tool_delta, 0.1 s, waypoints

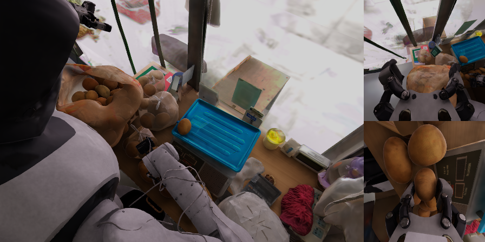R -77 882 325, -6 96 28, 79 -13 60, 51. L -287 469 731, 66 57 49, 61 -1 -80, 120. Camera 958, 0 85 53, 100 0 0

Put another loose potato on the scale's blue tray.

R509517458498500507459
